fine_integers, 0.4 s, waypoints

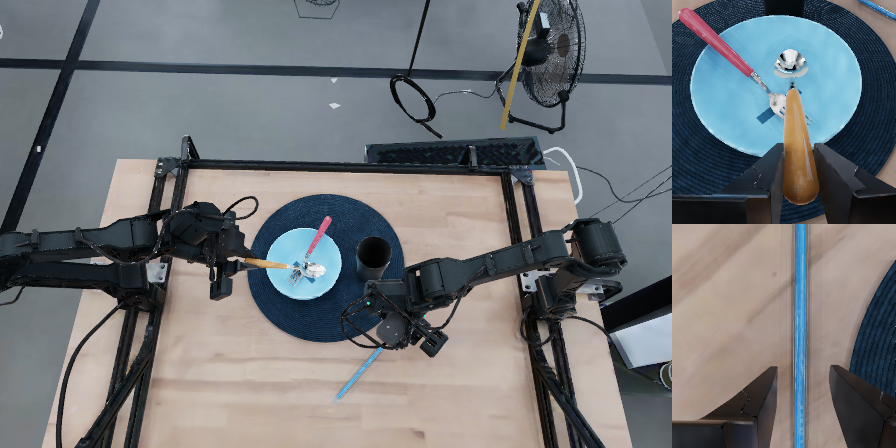R -75 -109 64, -20 18 -96, 67 74 0, 28. L 51 197 129, 5 -72 -69, -100 -7 0, 17. Camera -286 26 1034, 43 0 -90, 2 -100 1
-7473,-10899,6422,-10288,-26898,-1414,2763,5134,19710,12874,18122,-16965,7768,1719

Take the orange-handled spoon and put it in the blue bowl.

-8245,-10949,3424,-10277,-26901,-1381,2846,4891,19071,10032,18095,-16953,7747,0
